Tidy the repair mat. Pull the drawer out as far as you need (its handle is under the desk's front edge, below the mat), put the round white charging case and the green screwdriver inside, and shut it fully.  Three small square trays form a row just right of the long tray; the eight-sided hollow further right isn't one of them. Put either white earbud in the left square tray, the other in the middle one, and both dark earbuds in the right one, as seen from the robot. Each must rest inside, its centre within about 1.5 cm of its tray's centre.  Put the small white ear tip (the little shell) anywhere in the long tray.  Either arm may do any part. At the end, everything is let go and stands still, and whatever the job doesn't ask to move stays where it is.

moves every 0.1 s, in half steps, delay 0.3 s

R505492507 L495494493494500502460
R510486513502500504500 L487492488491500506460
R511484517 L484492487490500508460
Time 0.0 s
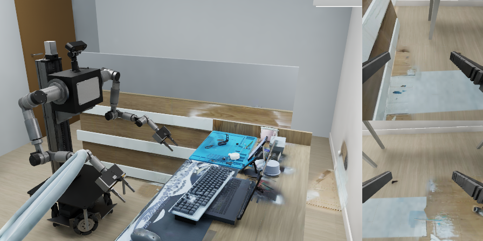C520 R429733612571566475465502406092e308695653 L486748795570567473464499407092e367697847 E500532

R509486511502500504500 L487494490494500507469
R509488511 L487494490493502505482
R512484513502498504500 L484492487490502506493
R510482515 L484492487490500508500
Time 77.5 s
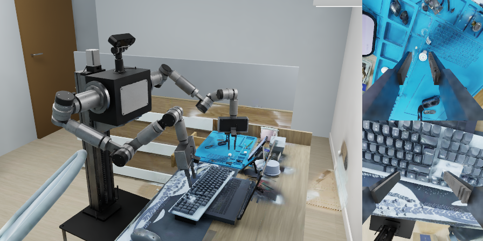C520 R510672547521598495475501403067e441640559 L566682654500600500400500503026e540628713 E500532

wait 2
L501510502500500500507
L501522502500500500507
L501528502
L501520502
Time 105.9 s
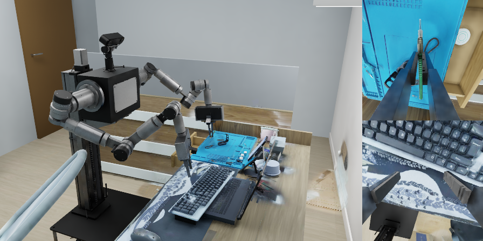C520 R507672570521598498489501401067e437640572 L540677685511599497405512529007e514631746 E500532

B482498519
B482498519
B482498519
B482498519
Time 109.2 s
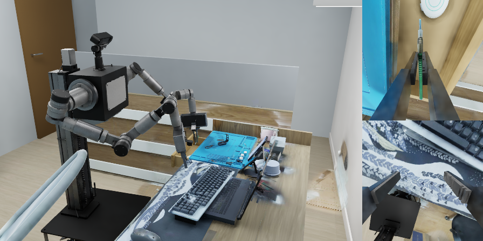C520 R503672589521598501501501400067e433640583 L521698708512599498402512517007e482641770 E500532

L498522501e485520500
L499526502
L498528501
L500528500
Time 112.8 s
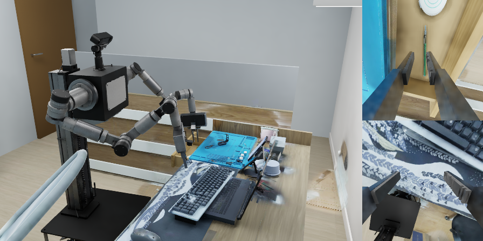C520 R503672589521598501501501400067e433640583 L520696709512599498402512518019e481643769 E500532

L489500505500500500492
L478500510500500500492
L475500513498498499490
L478500510498498499491
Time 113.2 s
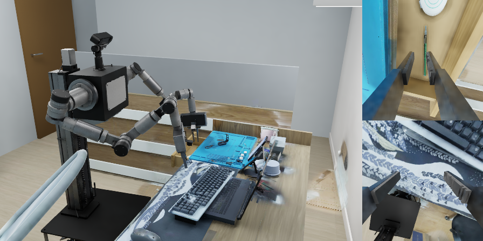C520 R503672589521598501501501400067e433640583 L520696709513599497402513518015e480644769 E500532

L476502511500500500494
L474500511
L475502513500498500500
L475502513
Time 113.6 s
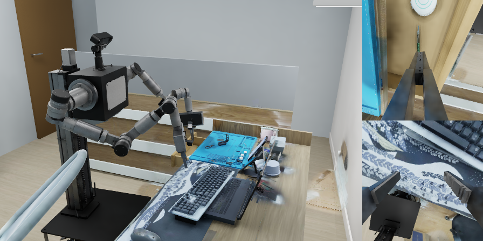C520 R503672589521598501501501400067e433640583 L514696711513599496402513517000e478645773 E500532

L476500511498498499500
L476500511
L475502513
L475500513
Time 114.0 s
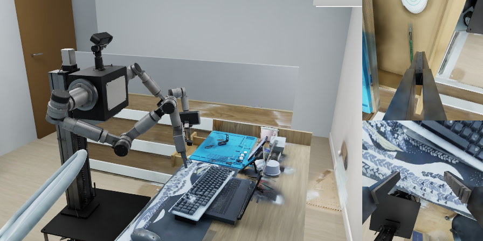C520 R503672589521598501501501400067e433640583 L509696713513599495402514515000e476647776 E500532

L474500511499498498500
L474502511
L474502511
L475502513498500501500
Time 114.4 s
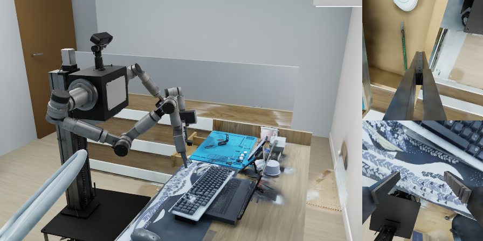C520 R503672589521598501501501400067e433640583 L504696716514599495402515514000e473649779 E500532

L475502513498498499500
L473502514
L474502511
L479512508
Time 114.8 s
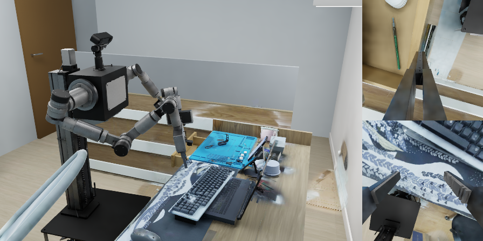C520 R503672589521598501501501400067e433640583 L499696718515599494402516513000e470651782 E500532

L483520507498500501500
L486524508
L486524508499498498500
L487518506
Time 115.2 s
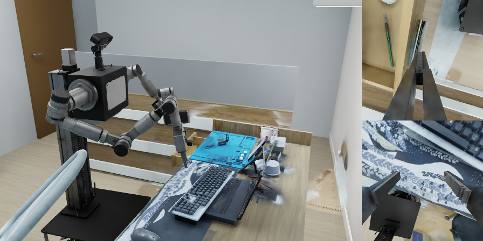C520 R503672589521598501501501400067e433640583 L494698721515599494402516513000e466653785 E500532

L494520502
L502526499
L502528499
L500528500
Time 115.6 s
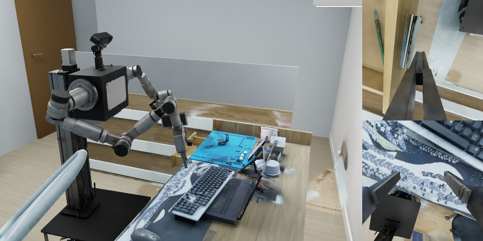C520 R503672589521598501501501400067e433640583 L492702721517598493402517512000e462654788 E500532

L500524500
L511516495
L520510490
L524506489
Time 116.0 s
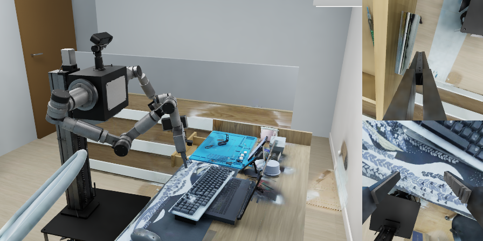C520 R503672589521598501501501400067e433640583 L493708721517598493402517511000e461655789 E500532

L517504493e501506487
L519502493e503506487
L524500489
L528498488
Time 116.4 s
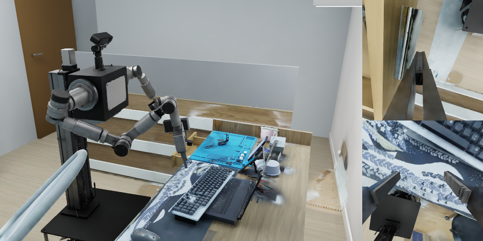C520 R503672589521598501501501400067e433640583 L496710720516599494402516513000e461656787 E500532

L526498489499500496500
L526498491
L526498491497500497500
L528498488
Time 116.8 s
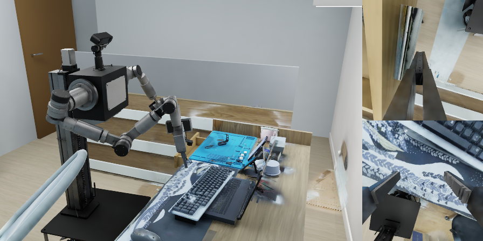C520 R503672590521598501501501400067e434640583 L500711719516598494402517513000e463656785 E500532

L528498488499500496500
L528498488498500494500
L528498490
L528498490499498496500
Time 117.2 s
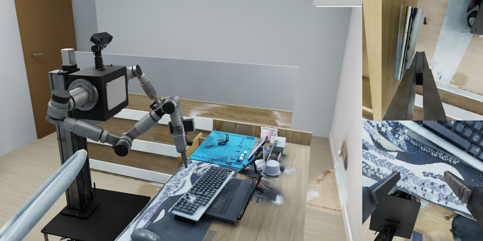C520 R504672590521598501501501400067e434640583 L506711716518598492403519513000e464655783 E500532

L528498488498498494500
L528498488
L528498490499500496500
L526498491
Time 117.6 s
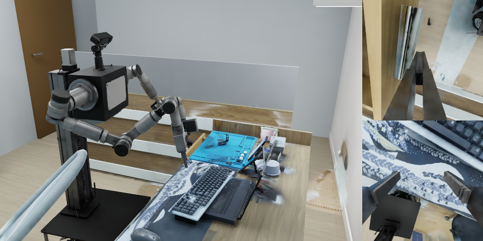C520 R504672590521598501501501400067e434640583 L511711714521597491403522512000e466655781 E500532

L523498492497500497500
L521498492
L519498493499500496500
L519498493
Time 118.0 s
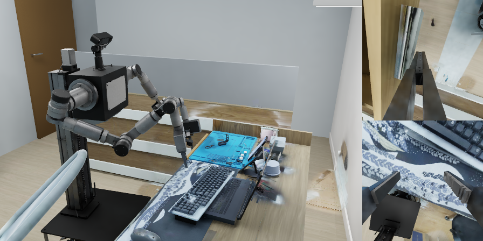C520 R504672590521598501501501400067e434640583 L516711712523597490404524512000e467654779 E500532

L517498493
L515498494499500496500
L514498496
L510498497
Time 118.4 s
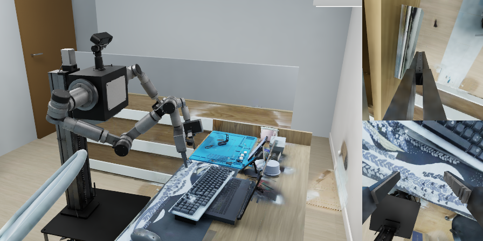C520 R504672590521598501501501400067e434640583 L520711711524596490404526512000e468654778 E500532

L509498495
L510498497
L510498497
L509500495499498498500
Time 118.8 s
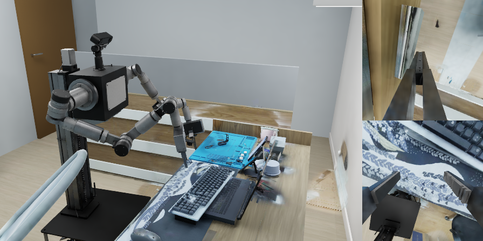C520 R504672590521598501501501400067e434640583 L521711710526596490404527512000e469653778 E500532

L511500495
L512498497499500498500
L510498497
L508498498
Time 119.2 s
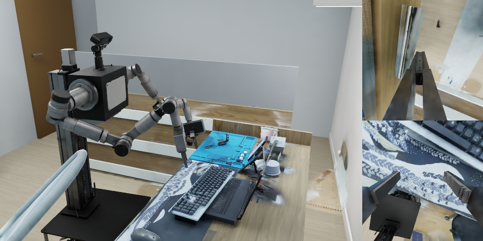C520 R504672590521598501501501400067e434640583 L523711709526596490404528511000e469653777 E500532

L510498497498500499500
L509498495
L509500495499500498500
L508500498
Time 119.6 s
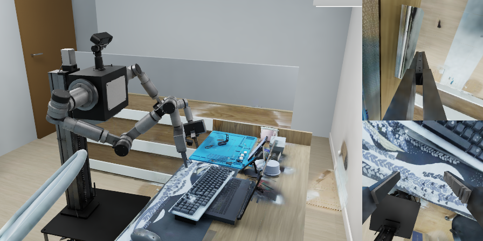C520 R504672590521598501501501400067e434640583 L525711709527596489405528511000e470653776 E500532

L504498499
hold
hold
hold
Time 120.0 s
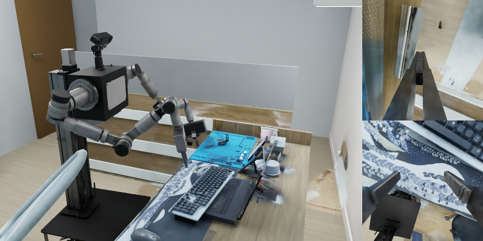C520 R504672591521598501501501400067e434640584 L525711709527596488405528511000e470653776 E500532

L493490504
L485484506
L482482509
L486488508
L485486506500500500540
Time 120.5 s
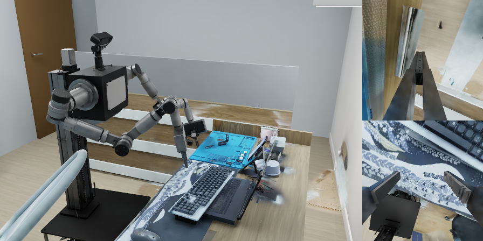C520 R504672590521598501501501400067e434640584 L525708708528595488405530510000e469653777 E500532

L483480507500500500540
L483478507500500500540
L485478506500500500528
L485478506500500500515
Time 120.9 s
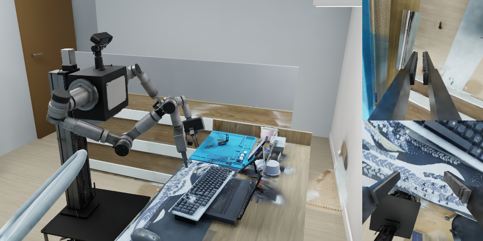C520 R504672590521598501501501400067e434640584 L522705710529595488405530510021e469653778 E500532

L487482506
L487482506
L487478506
L485476506
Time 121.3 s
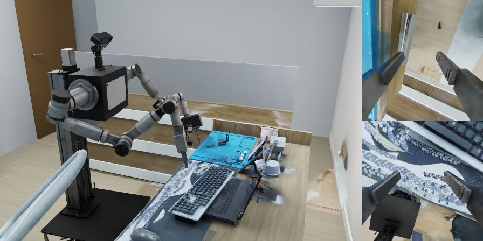C520 R504672590521598501501501400067e434640584 L519701711529595488405530510049e469652780 E500532

L491486505
L498496501
hold
hold
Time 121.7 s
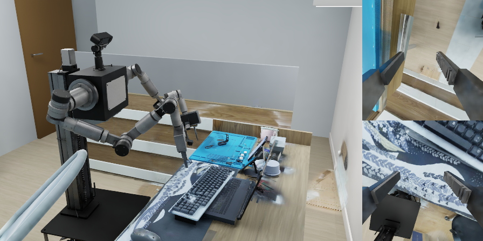C520 R504672590521598501501501400067e434640584 L516697712529595488405530510049e469651780 E500532

hold
hold
hold
hold
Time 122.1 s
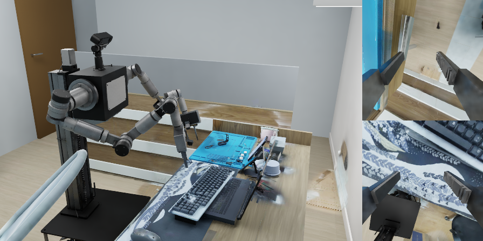C520 R504672590521598501501501400067e434640584 L516696712529595488405530510049e469651780 E500532

hold
hold
hold
hold
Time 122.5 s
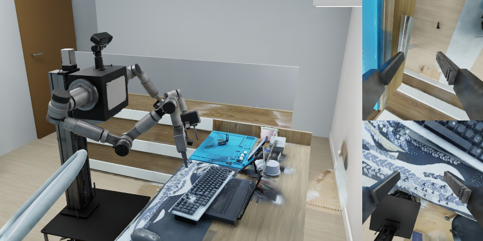C520 R504672590521598501501501400067e434640584 L516696712529595488405530510049e469651780 E500532

hold
hold
hold
hold
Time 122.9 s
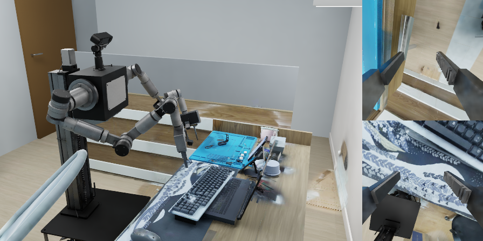C520 R504672590521598501501501400067e434640584 L516696712529595488405530510049e469651780 E500532

done
